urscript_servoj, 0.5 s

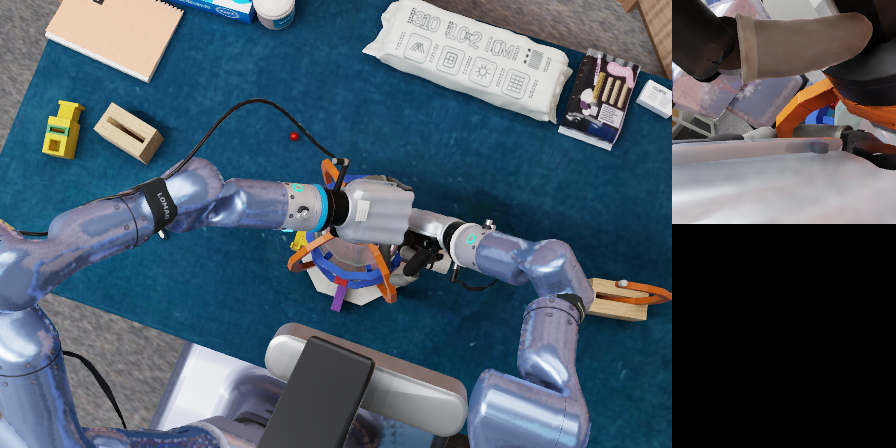R joints 106 -65 -35 -68 -134 52 143, 350 -55 222, -85 38 -37, 53 58 -62, 12, tips -22 90 130, -27 120 130, -29 84 76, -47 87 73, -63 88 64. L joints -98 -48 -2 -94 130 24 -42, 407 12 288, -4 20 -98, 17 -96 -21, 33, tips 33 81 134, 38 133 132, 36 85 76, 53 87 71, 71 91 66. Camera 214 -22 1363, 16 6 -99, 35 -94 0
servoj([1.8581, -1.1399, -0.6051, -1.1854, -2.3371, 0.9055, 2.4982]) # right
rq_move(223) # right
set_thumb([-0.022, 0.090, 0.130]) # right
set_index([-0.027, 0.120, 0.130]) # right
set_middle([-0.029, 0.084, 0.076]) # right
set_ring([-0.047, 0.087, 0.073]) # right
set_little([-0.063, 0.088, 0.064]) # right
servoj([-1.7047, -0.8302, -0.0435, -1.6341, 2.2676, 0.4195, -0.7395]) # left
rq_move(170) # left
set_thumb([0.033, 0.081, 0.134]) # left
set_index([0.038, 0.133, 0.132]) # left
set_middle([0.036, 0.085, 0.076]) # left
set_ring([0.053, 0.087, 0.071]) # left
set_little([0.071, 0.091, 0.066]) # left

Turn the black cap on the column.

servoj([1.8589, -1.1423, -0.6075, -1.1874, -2.3371, 0.8998, 2.4947]) # right
rq_move(255) # right
set_thumb([-0.022, 0.089, 0.130]) # right
servoj([-1.4893, -0.9832, -0.7356, -1.9410, 2.2738, -0.6913, -0.9151]) # left
rq_move(255) # left
